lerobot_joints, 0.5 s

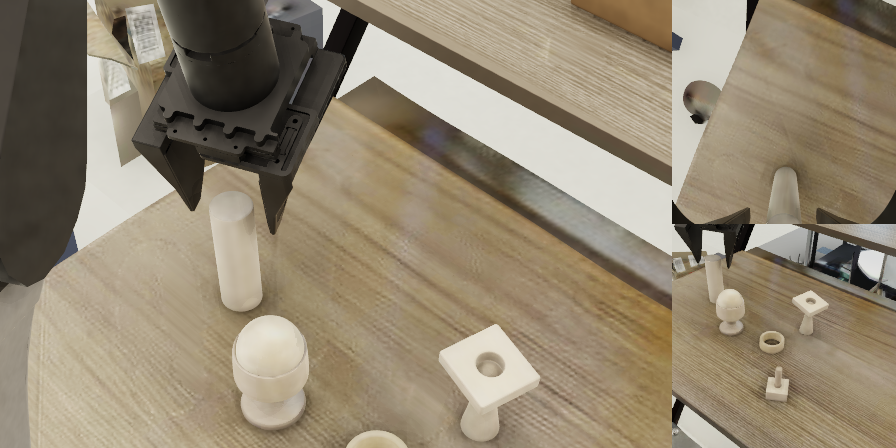R joints 33 108 86 -51 2 8, 320 208 88, 26 13 -96, 42 -91 -1, 57. Camera 7 -214 590, 49 51 -71, 72 -70 0
{"j1.pos": 33.1, "j2.pos": 108.2, "j3.pos": 86.4, "j4.pos": -51.3, "j5.pos": 2.4, "j6.pos": 8.1, "grip.pos": 76}

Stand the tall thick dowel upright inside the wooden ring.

{"j1.pos": 33.1, "j2.pos": 108.4, "j3.pos": 84.5, "j4.pos": -50.7, "j5.pos": 2.4, "j6.pos": 8.0, "grip.pos": 76}
